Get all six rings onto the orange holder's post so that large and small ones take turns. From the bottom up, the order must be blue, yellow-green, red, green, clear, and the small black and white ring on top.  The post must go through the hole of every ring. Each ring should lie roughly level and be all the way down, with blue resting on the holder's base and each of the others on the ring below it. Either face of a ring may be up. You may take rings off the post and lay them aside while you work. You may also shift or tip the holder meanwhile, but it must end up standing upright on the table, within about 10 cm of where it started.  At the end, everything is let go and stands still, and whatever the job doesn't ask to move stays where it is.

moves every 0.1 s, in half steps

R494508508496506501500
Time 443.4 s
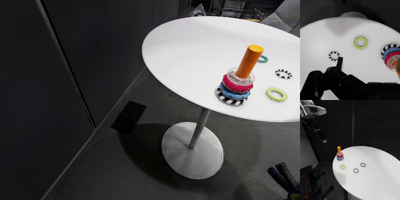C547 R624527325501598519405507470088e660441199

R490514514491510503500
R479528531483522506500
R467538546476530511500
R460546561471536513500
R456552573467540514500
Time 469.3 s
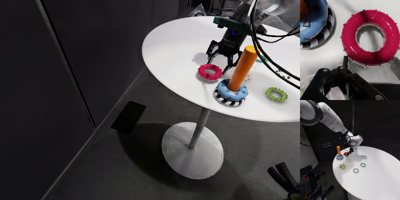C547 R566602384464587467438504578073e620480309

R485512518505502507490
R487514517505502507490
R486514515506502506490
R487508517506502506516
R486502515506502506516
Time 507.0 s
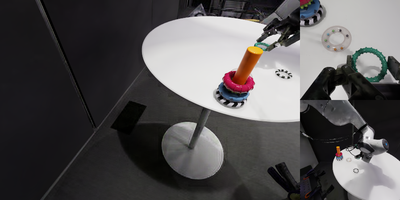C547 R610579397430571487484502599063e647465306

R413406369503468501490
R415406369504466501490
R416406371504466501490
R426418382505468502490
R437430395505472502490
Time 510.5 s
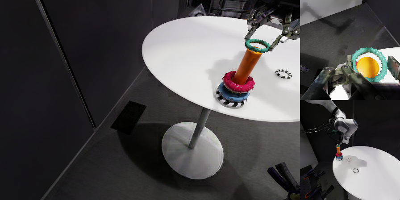C547 R570553348445571456438500578063e636441279

hold
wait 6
R499512503
R499522503
R499540503
R499556504
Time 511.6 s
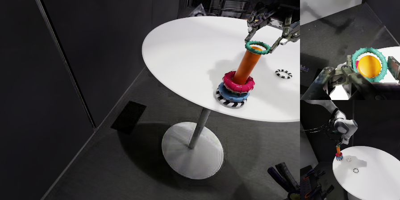C547 R570555347445571456438500579063e636442280

R498578505
R496586506
R495574504
R495566504
R494556506
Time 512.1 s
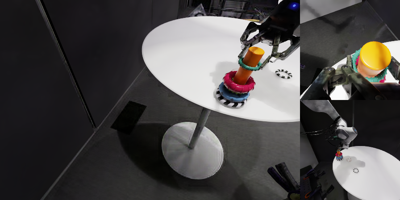C547 R571568347445571456438500579063e635446286

R494548506
R494542506
R494538506
R494528506
R494524506
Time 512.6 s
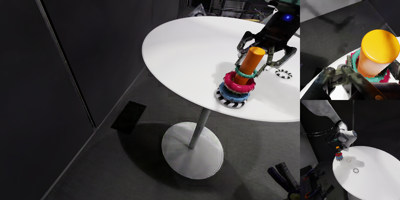C547 R571574347445571456438500579063e634448289

R494524506
R493526509
R493528509
R492526507
R493520509500500500526
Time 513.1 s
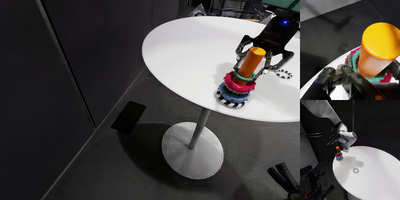C547 R571577347445571456438500579063e634449290

R493514509500500500526
R493510509500500500526
R493508509501500502519
R493508509501500502510
R494508508
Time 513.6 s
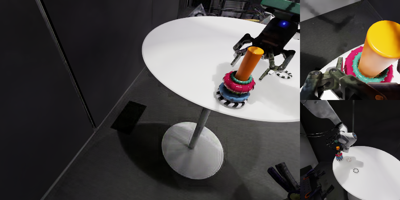C547 R570578347444571457439500579089e634450291

R496508506
R498506505
R499502503
hold
hold
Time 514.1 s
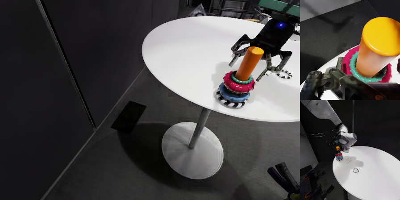C547 R570579348444571457439500579089e633451292

hold
hold
hold
hold
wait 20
R515490514
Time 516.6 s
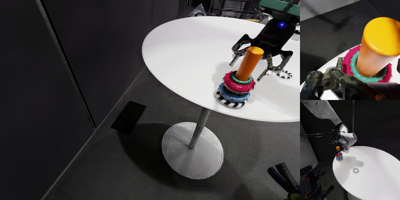C547 R570579348444571457439500579089e633451292

R532482525
R550482546
R564484562
R572490572
R567518576
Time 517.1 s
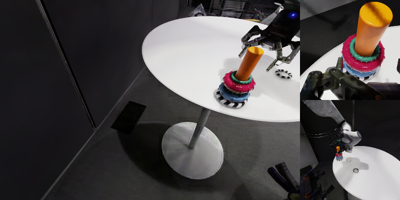C547 R579574356442571459440498580089e636451292

R557546577497494497500
R549568578497494497500
R534568564497494497500
R534572564497494497500
R537572568497494497500
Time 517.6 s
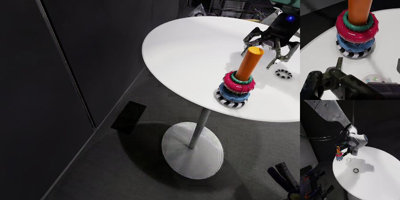C547 R587580365443571459441499581089e638458300

R540568571497494499500
R539562567497494499500
R534558560497494499500
R529552551497494499500
R524546544497494499500
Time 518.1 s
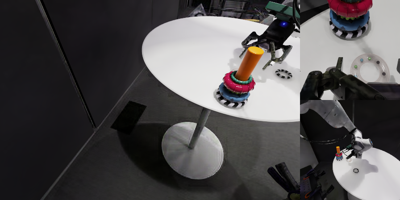C547 R592589375443571459440499580089e639468308

R522542537497494497500
R521538531497494497500
R520534527497494497500
R519532525
R519532525
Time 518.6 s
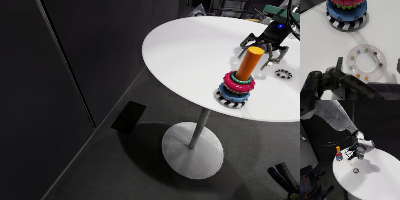C547 R594592379443570458439499580089e640473311

R519532525
R517530519
R516526515
R514524510
R513520508
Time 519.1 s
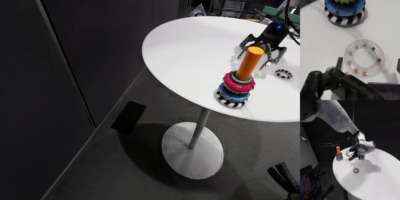C547 R595593381443570458439499579089e640476312

R513520506
R513518506
R509518507
R504512505
R499506504
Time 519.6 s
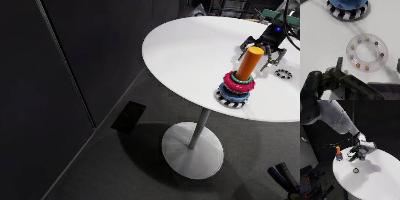C547 R597596382445571456438500578089e641478313

R496500501
R496496501
R497494499
R499496498
hold
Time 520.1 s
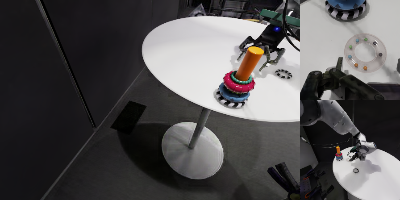C547 R597596382445570456438501578089e641479314

hold
hold
hold
R501498496
R501498496
R501498496
R501498496
R501498496
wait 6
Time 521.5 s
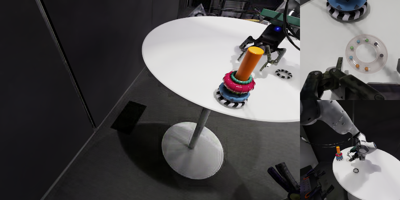C547 R597595382445570456438501578089e641479314

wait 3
R493518498
R487532494
R479540488
R474544488
R473542490
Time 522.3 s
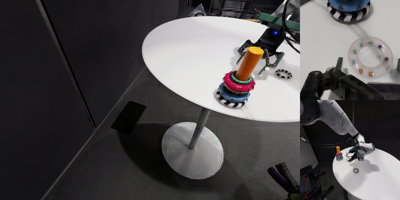C547 R595598379445570455438502578089e641479314

R475538494
R481528500
R482522502
R482518502
R479518501
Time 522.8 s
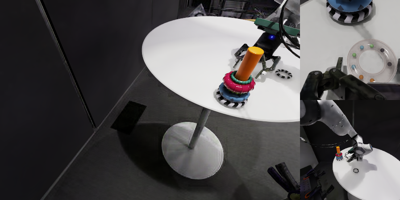C547 R592601377446570454438502578089e639479314

R476516498
R476514498
R481512500505502502500
R485508505505504502500
R490506508503504503500
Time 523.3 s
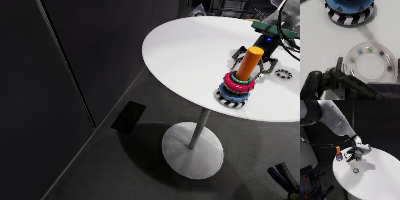C547 R590603375446571454437503578089e639479313

R490502508503504503500
R491502510504504505500
R491502510504504505500
R494502506
R497502503
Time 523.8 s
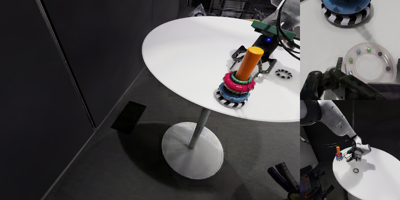C547 R589603376444570456438501579089e639479313

hold
hold
hold
hold
hold
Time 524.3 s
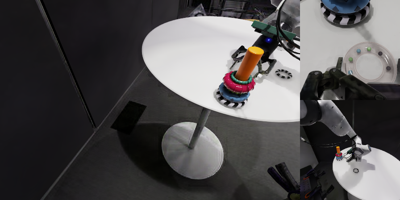C547 R589603376444570456439500579089e638479313

hold
hold
hold
hold
R500500500499500498460
R500500500499500498460
